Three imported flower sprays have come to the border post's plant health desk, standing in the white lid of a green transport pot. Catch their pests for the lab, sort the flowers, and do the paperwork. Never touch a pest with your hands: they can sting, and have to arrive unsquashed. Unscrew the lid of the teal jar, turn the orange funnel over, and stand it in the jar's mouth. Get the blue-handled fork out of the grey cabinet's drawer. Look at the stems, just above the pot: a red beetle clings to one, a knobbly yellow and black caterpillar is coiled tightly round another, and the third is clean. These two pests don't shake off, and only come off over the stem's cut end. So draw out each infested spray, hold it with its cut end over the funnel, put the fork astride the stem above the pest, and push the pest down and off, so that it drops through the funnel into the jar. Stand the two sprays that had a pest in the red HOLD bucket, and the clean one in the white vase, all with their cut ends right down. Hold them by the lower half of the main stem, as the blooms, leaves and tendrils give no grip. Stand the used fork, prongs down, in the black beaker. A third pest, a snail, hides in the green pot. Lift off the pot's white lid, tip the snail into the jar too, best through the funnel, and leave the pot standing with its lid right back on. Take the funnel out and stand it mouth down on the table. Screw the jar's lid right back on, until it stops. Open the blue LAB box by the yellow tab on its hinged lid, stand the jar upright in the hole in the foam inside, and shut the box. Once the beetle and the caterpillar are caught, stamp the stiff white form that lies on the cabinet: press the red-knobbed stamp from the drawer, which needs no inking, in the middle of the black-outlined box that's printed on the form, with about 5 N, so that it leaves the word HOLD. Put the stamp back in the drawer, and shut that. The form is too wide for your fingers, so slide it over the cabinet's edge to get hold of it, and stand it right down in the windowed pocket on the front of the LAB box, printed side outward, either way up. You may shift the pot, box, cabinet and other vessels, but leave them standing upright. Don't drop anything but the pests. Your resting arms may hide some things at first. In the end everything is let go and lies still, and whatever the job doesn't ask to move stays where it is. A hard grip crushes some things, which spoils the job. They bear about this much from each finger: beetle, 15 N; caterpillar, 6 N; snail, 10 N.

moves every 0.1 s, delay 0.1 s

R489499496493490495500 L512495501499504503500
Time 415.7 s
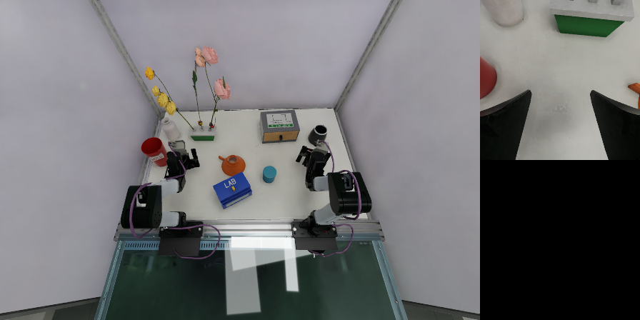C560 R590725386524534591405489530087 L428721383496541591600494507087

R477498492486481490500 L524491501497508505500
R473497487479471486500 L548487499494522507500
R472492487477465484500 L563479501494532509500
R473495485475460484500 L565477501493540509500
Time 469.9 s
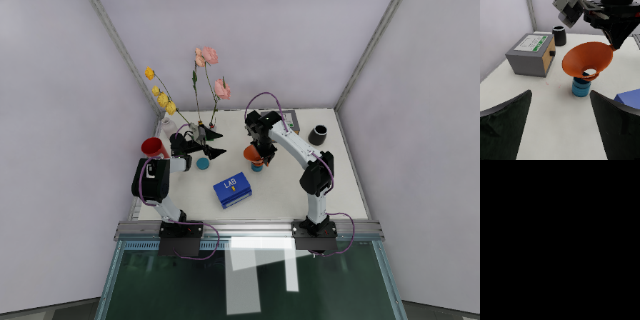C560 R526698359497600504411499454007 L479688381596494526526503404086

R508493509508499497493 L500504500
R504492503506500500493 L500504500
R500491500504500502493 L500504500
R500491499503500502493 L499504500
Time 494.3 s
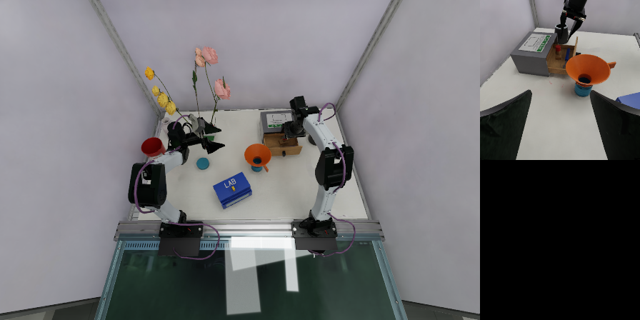C560 R553705401496595532491467594025 L478682385596500527527501404086

R500509488493505503500
R500506491495504502500
R502507490495502499500
R504507489495500497500
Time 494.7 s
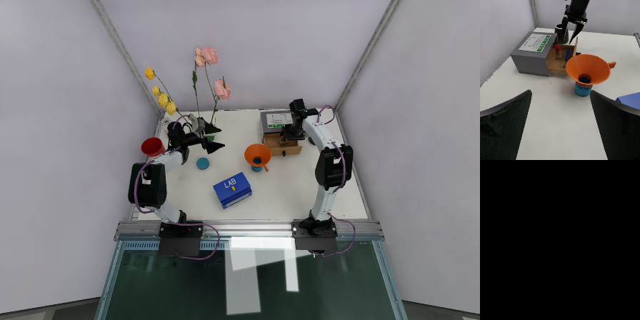C560 R553708400495595530495470595025 L478682385596500527527501404086

R505507489495500497500
R505507489494501497500
R505507489495501497500
R505507489495501497500
R505507489495501497500
R506507490495501497500
R505507489494501497500
R505507490494501497500
R505507489494501497500
R505507490495501497500
R505507489495501498500
R505507489494501498500
R505507489494501498500
R504507489495501498500
R515516486485501494500
R526524483475501490500
R533525486469501488500
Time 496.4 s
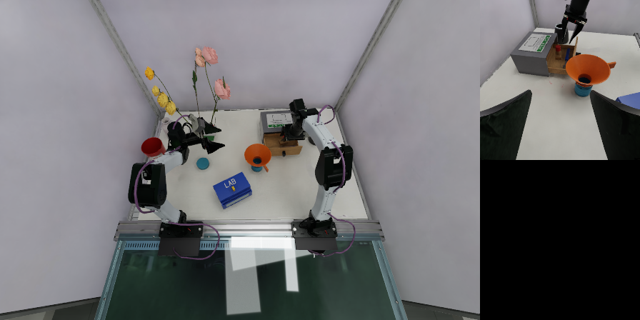C560 R553707400496596528495472596025 L478682385596500527527501404086

R537528486465500488500
R535527478464499489500
R530522473465498490500
R523521467470498492500
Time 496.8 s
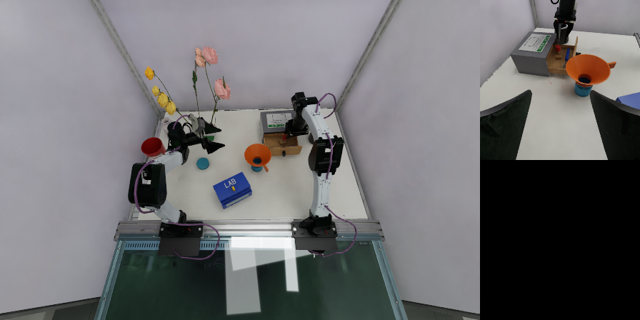C560 R561712407504599510495490599025 L478682385596500527527501404086

R517520465474498494500
R513520466480498495500
R510517475487499496500
R509515480489499497500
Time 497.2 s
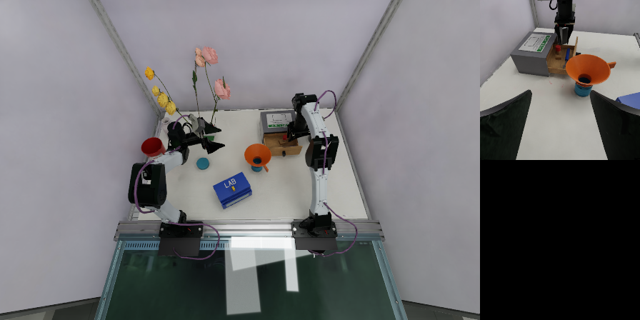C560 R565716404507600498493503600025 L478682385596500527527501404086

R508514481490500497500
R508507484492500497500
R508506484492500497500
R504505489494500499500
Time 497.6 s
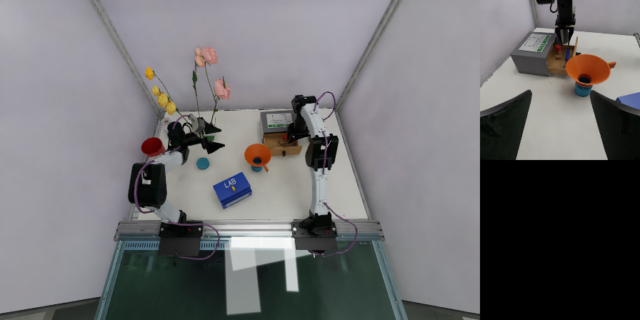C560 R565718403507600495492505600025 L478682385596500527527501404086

R501504493496500500500
R501504493496500500500
R502504491495500500500
R502504489494500500500
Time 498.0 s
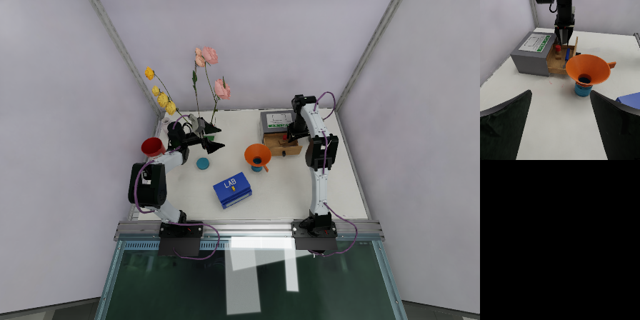C560 R565718404507600497492503600025 L478682385596500527527501404086

R502504487494500500500
R502504487494500500500
R502504487494500500500
R502503486493500500500
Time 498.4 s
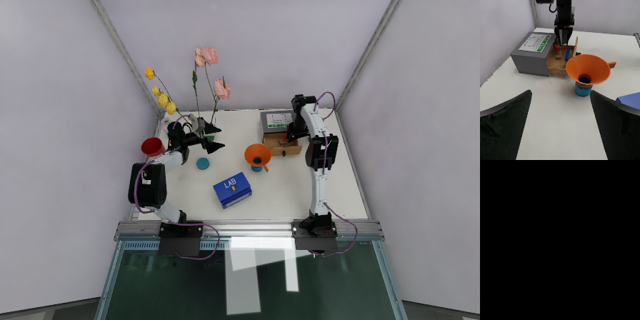C560 R565719405507600498492502600025 L478682385596500527527501404086

R502503485493500500500
R502503485493500499500
R502503486493500499500
R502503486493500500500
R502503486493500500500
R502503486493500499500
R502503486493501500500
R502503486493501500500
R502503486493501500500
R502503486493501500500
R502503486493501499500
R502503487493501500500
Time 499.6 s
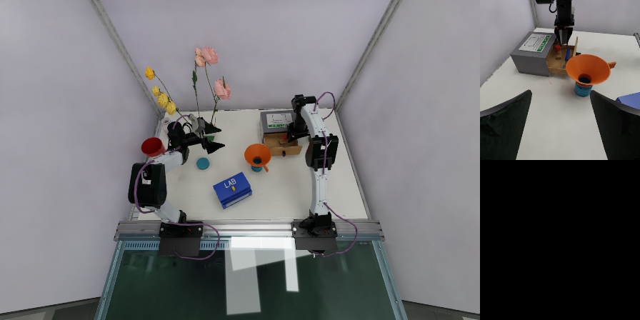C560 R565719405507600498491503600025 L478682385596500527527501404086

R502502489495501500500
R501503492496501500500
R501503493496500500500
R500501494497500500500
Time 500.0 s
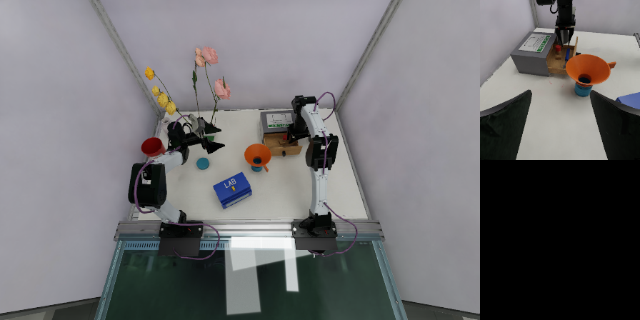C560 R565719403507600495492505599025 L478682385596500527527501404086

R500501494497500500500
R500501494
R501501494
R500501494
R500501494497500500500
R500501494497500500500
R501501494
R500501494497500500500
R500501494
R501501494
R500501494
R500501494
R501501494
R500501494
R500501494
R500501494
R500501494
R500501494
R500501494
R500501494
R500501494
R500501495
R500501496
R500501498
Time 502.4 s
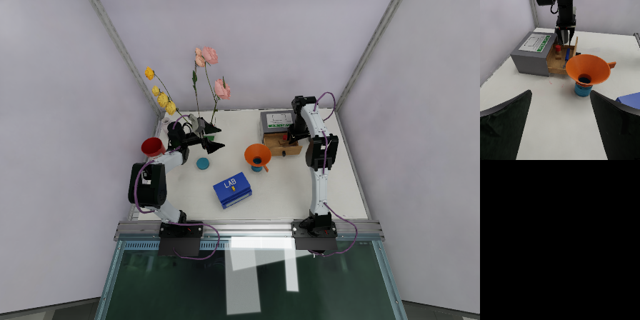C560 R565719402508599493492507599025 L478682385596500527527501404086

hold
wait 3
R500507504501500500500 L491507513504491500500
R500513507503500500500 L482514527508481501500
R502519507503501500500 L477518536513469502477
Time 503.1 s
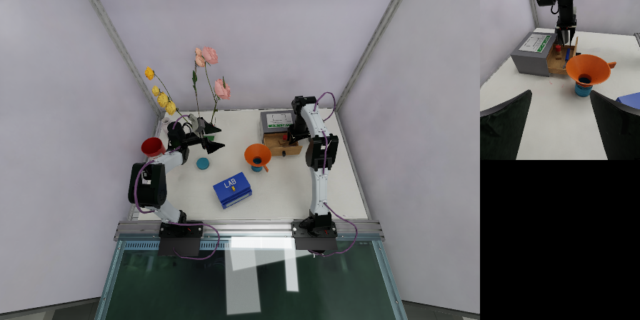C560 R565719401508599492492508599025 L477682386596500528528503404086

R504522507503501500500 L473524540515460503477
R504518509505501500500 L468523541517454504464
R504515510506501500500 L464517542520450505480
R503514510507500500500 L459515542520448505477
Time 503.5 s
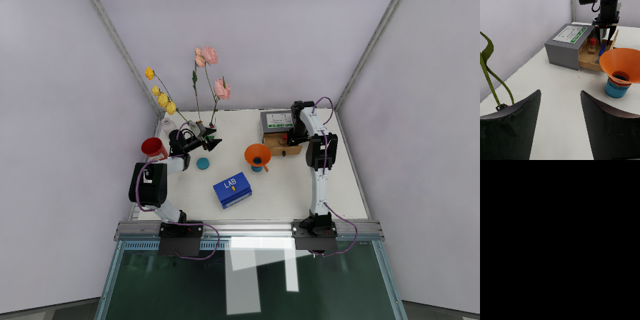C560 R566727400508599489492511599025 L471690395582498558557513419052

R502512510507500500500 L453514541520446506489
R501507511508500501500 L453504544519450504493
R501505511507500500500 L455492545519454503500
R501505510506500500500 L470484541515466502500
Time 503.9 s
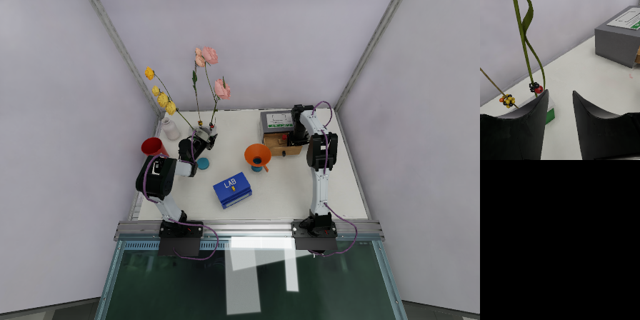C560 R567732400507599490493511599024 L463699407550495586584526453036

R501505510506500500500 L486477539511476502500
R501504510505500499475 L494475526509485501500
R501504510505500499475 L495482514506490500500
R501504508504500499484 L493496505502493500500
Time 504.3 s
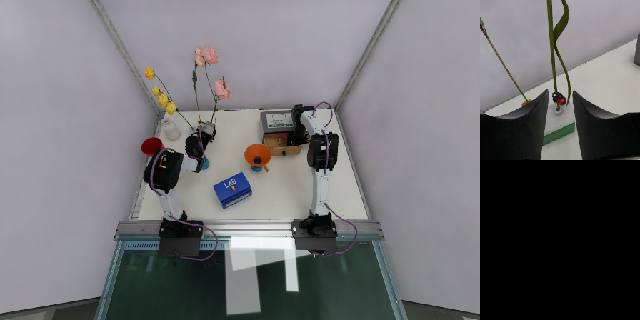C560 R567732401506599492493508599016 L460695417531487594591532474036

R501504506503500499484 L493501502501495500500
R501504506503500499484 L496500502501497500500
R501504506503500499490 L497500502
R501504506503500499490 L497499501
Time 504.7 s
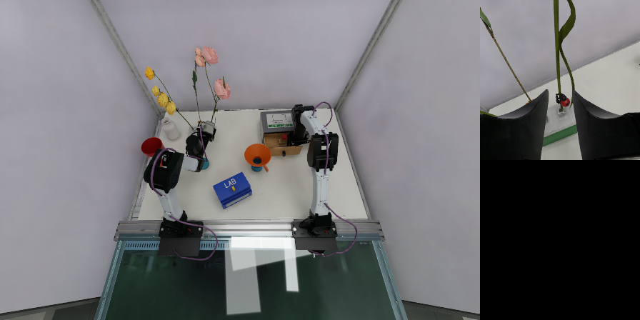C560 R567732401506600492493508599016 L459694418529487595592532477036

R500504502502500499490 L497499501
R499504498500499499490 L497499501
R499504498 L497499499
R499504498 L497500498501500500500
R500496501499501499490 L497499498
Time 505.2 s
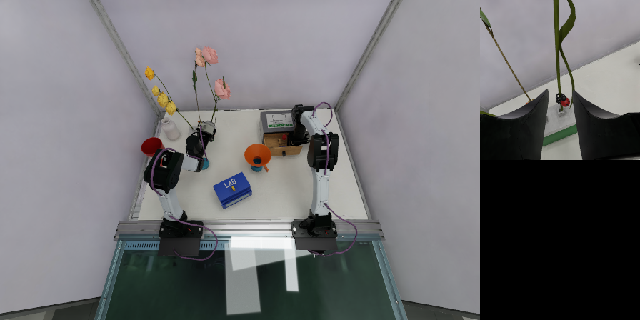C560 R567732401506600493492508599016 L459694418529487595592532477036

R501489505499503498490 L497500498
R497480505 L498500497
R493472503499501499490 L498500497
R491463498501501500490 L498500497
R490455495503501502490 L498500497
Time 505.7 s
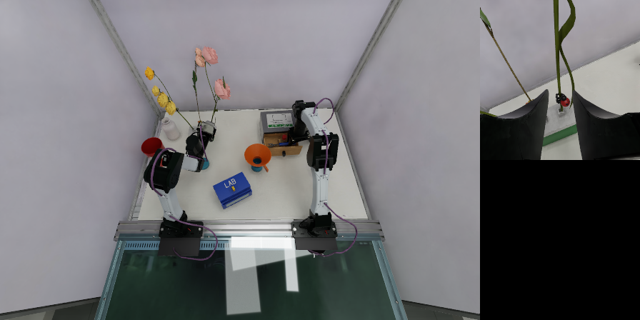C560 R566726404506600496493504600016 L459694418529487595592532477036

R490454494504501502490 L498500497
R489448496507501502490 L498500497
R489443496509496503490 L498499498
R489440495511492503490 L499497499
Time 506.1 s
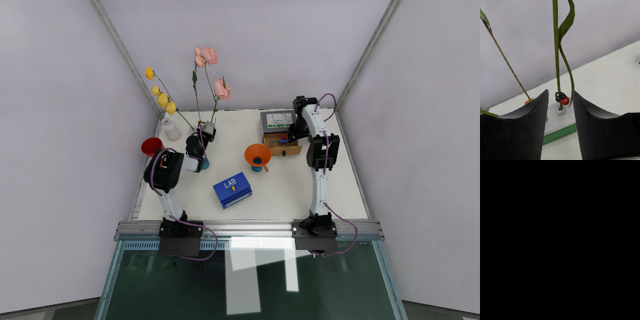C560 R566719404506600498493503600016 L459695417529487595592532477036

R488445490513480504490 L499496500
R488451485515470504490 L499496500
R487460475517460504490 L499496500
R486466472520454503490 L499497500
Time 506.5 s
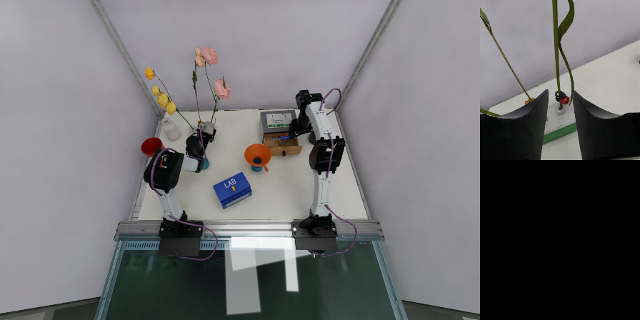C560 R564707401503600507478494597016 L459695417529487595592532477036

R485470473523451502490 L499497500
R484470478526449501490 L499497500
R484471483529449499490 L499497500
R484472484529449498490 L499497500
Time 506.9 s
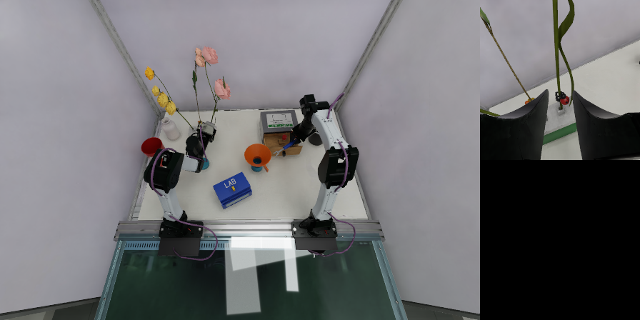C560 R563702388495598520440481578016 L459695417529487595592532477036

R485473485530449496490 L499498500
R486472486530450495490
R486472485531451493490
R486472485532451492490
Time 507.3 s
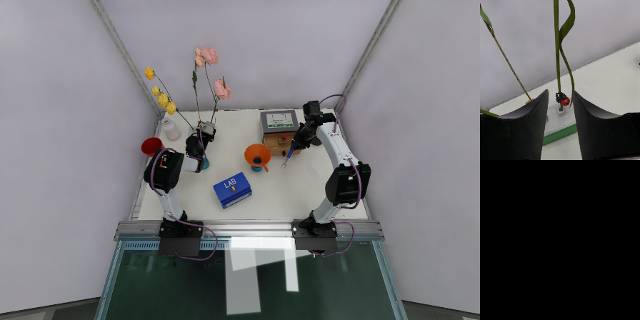C560 R561697379486592536413471539016 L459694417529486595592532477036

R485471484533452490490
R485469484533453489490
R484467483534455488490
R484466481534456487490
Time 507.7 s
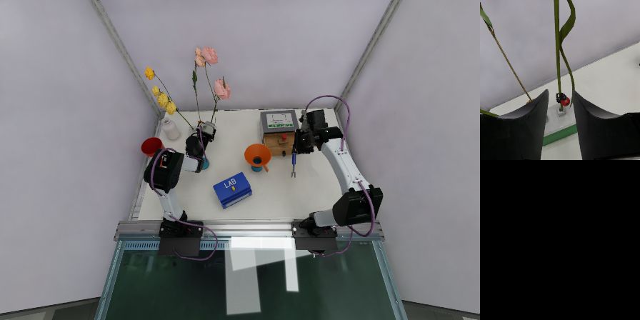C560 R559691370476584549403476492016 L459694417528486595592532477036

R486471478528463489490
R488476477522469491490
R490483487514479494490
R491491496508487497490
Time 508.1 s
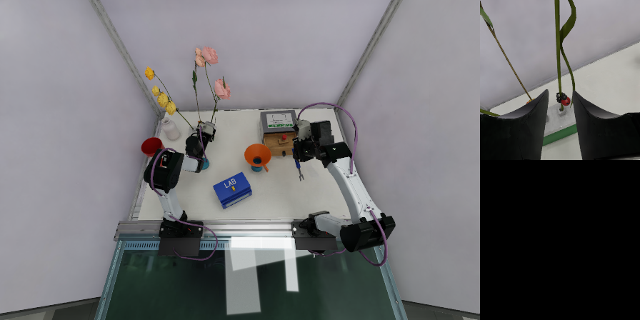C560 R557684361467574558410493457016 L459694417528486595592532477036

R492496501504492499490
R492497502503494501490
R495496504503496501490
R497495506504498500490
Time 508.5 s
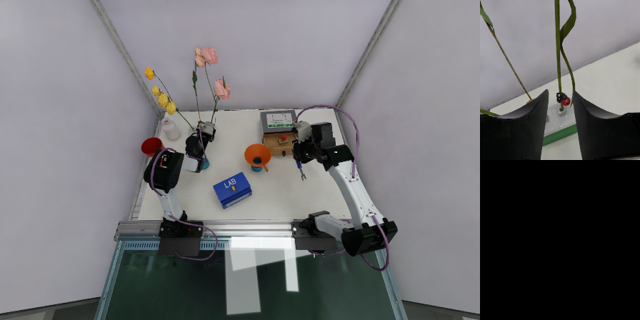C560 R557683360466573559412497452016 L459694417528486595592532477036

R497494506504498501490
R497494506504498501490
R497494506504499501490
R496494505504498501490
R495494505504498501490
R496494505504499501490
R496494506504499501490
R497494506504499501490
R497494506504499501490
R497494506504499501490
R496494506504499501490
R497494506504499501490
R497494506504499501490
R497483517501508507490 L502499509500498500500
R498472529497517512490 L504498518501497500500
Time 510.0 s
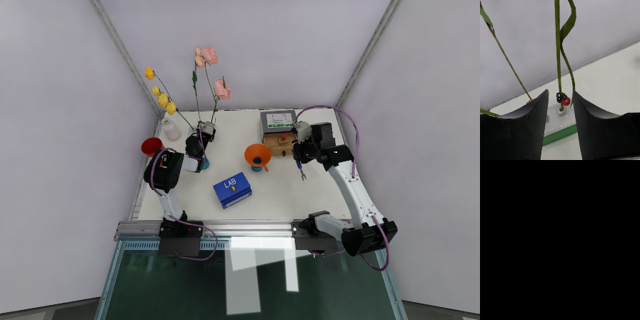C560 R557683360466573559413498452016 L459694417528486595592532477036

R501468535491528517490 L506497526501497500500
R505468535487536520490 L508492531502497500500
R507475526483541522490 L507490529502497500500
R507480519480543522490 L506491526
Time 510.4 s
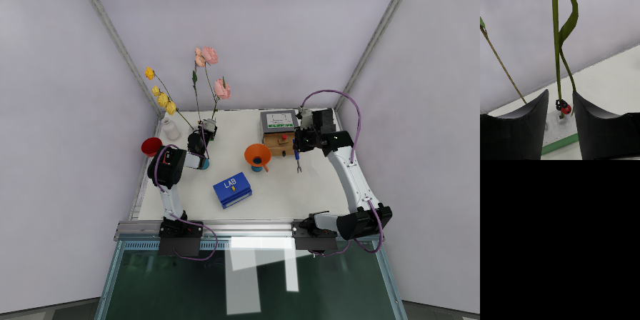C560 R558677370469574560405483473016 L460695423528485595592533478036

R507481517480545523490 L506494524
R508483517480546522490 L507495523
R510483517480547522490 L505496518
R511483518481548521490 L504497512
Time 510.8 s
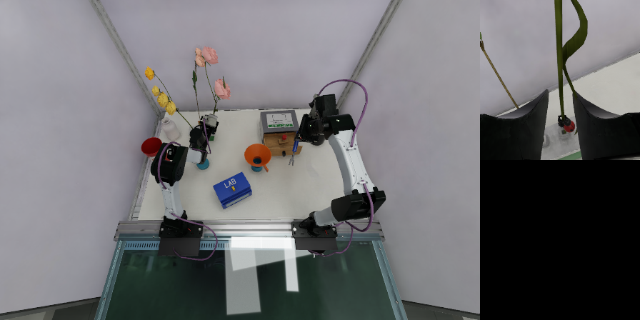C560 R560672376478580555408464516016 L461693429527484595592533479036

R511483518482549520490 L503498507498498499465
R512485516482549519490 L503498506499498499465
R504484513485543516490 L503497506499498499477
R496484511487537514490 L503496505
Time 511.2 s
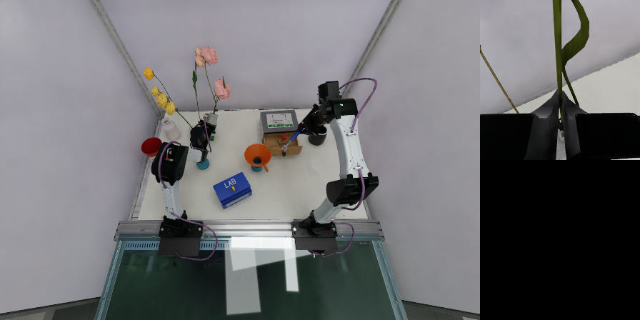C560 R563667383486586549432456558016 L462694430527485595592533479004

R488491500491527510490 L502496504499499499500
R483498491495520507490 L501496502499500499500
R485502487497512504490 L502496502
R491498490500508503490 L503496502
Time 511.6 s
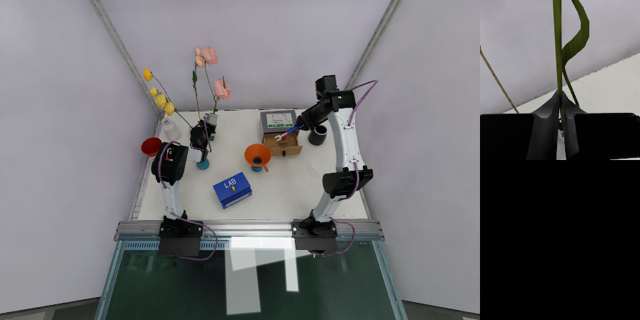C560 R561667385490590543453458577016 L462694430527485595592533479004

R499489497504506502490 L503496502
R502488500505505501490 L503496502
R501489501504504500490 L503496502
R501491501504503500490 L503496502
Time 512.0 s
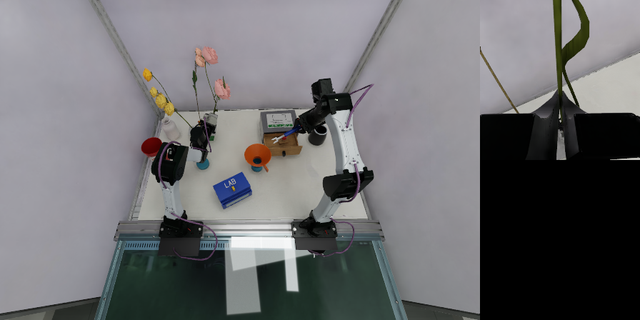C560 R559667383490590542456458580016 L462694430527485595592533479003

R503495495501502500490 L505480502501499497498
R505498488497501500490 L506464501502499494498
R504498488 L505455500503499494498
R502497489 L505446498504499493498
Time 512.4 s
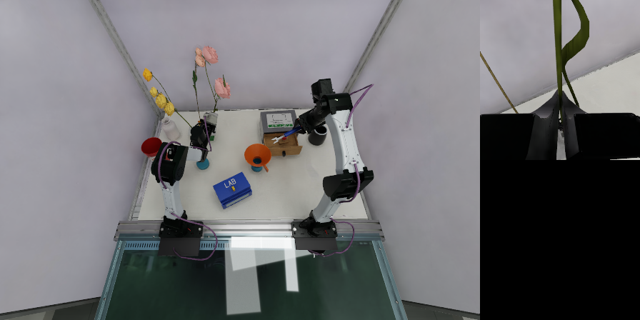C560 R559668382490591540456460580016 L462694431526487596592532479003

R502495492 L500439499506499494498
R502495494 L494440500506498494498
R501494494 L492444500506498494498
R501494495 L493448499505498495498
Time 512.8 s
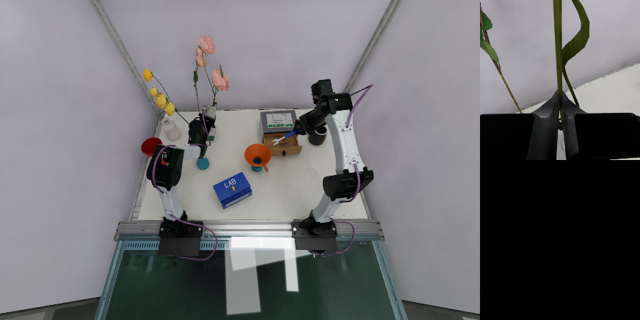C560 R559668381490592539456461581016 L463682431526484595593529479003

R501494495 L495448498504498496498
R501494495 L495446498504498496498
R501494495 L497439498505502498498
R501494495 L500434499506506499498
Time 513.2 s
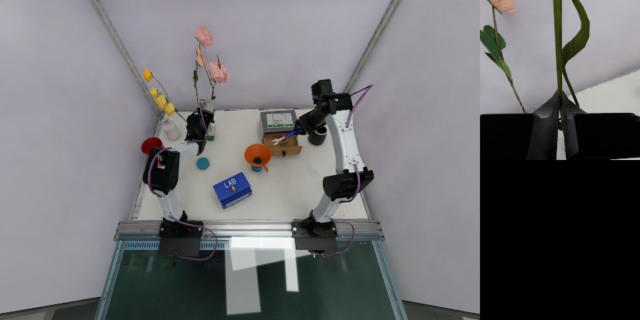C560 R559668381490592538456461581016 L463673431526484595594527479003

R501494495 L516451483504512503498
R501494496 L533470466502517506498
R501494496 L551485447501524508498
R501494496 L561494435502528509498
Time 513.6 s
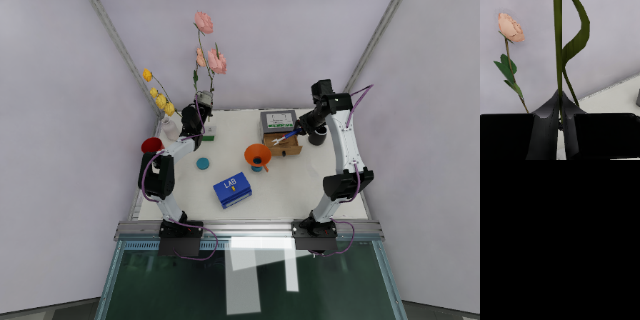C560 R559668381490592538456462581016 L466661428534482593592529472003

R501494496 L567497430502531509498
R501494496 L565496430503531509498
R501494496 L562491430504531509498
R500496498 L561489430505530509498
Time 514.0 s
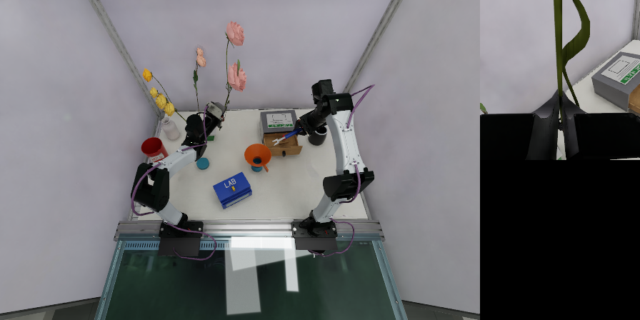C560 R560668380490592539457461581016 L485661409560486579577535447003

R500498499 L560481430506530508498
L560474431507530507498
L558474432506530507498
L557473433506529507498
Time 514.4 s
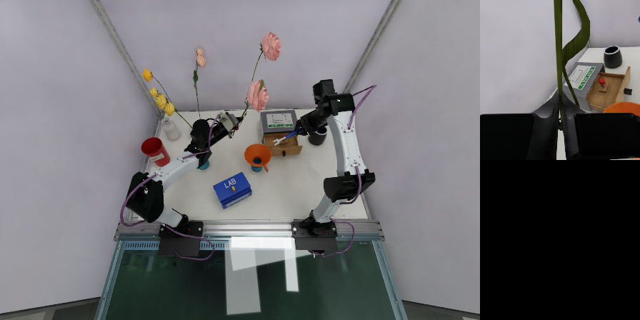C560 R560667379490591539457461581016 L505656388582489557556541428003

L556474435506529508498
L556478437505528508498
L549481443504526507498
L543486449503523507498
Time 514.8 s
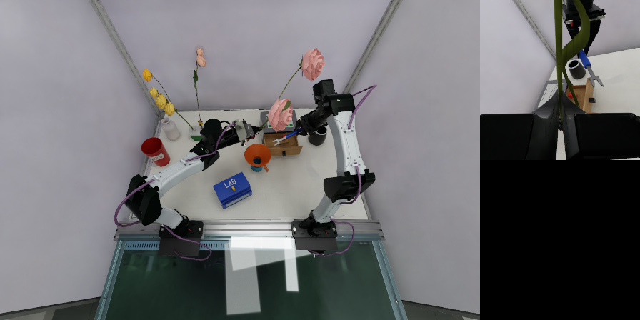C560 R560667379490591539457461581016 L523650369595493530530547417003

L534508462502519506498
L528529471501515506498
L513541488501510505498
L501545502501505504498
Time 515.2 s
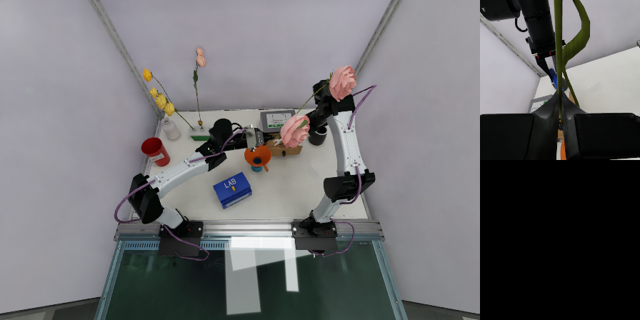C560 R560667379490591539457461581016 L533649356599497512512549414003

L497531506502503502498
L497513506503502499498
L499500503504501497498
L500498500504502497498
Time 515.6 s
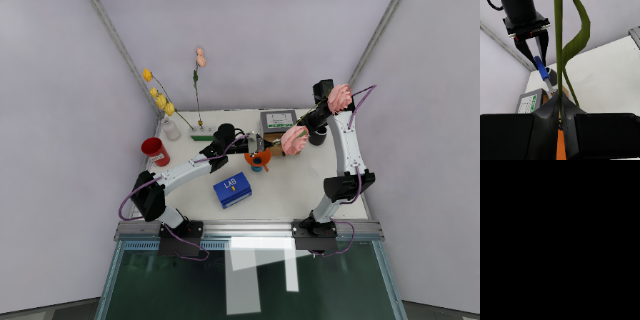C560 R560667379490591539457461581016 L533659357600502509507548412003

L500498499503501498498
L500498499501500499498
L500498499
hold
L500498499
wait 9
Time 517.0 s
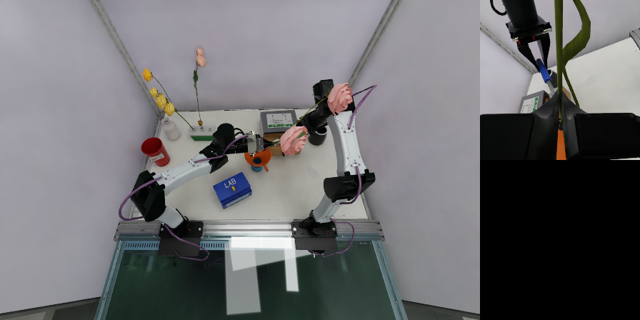C560 R560667379490591539457460581016 L533658357600500509508549413003

R494490499503501500490
R488480497505501501490
R483485492503501501490
R481497487498501500490
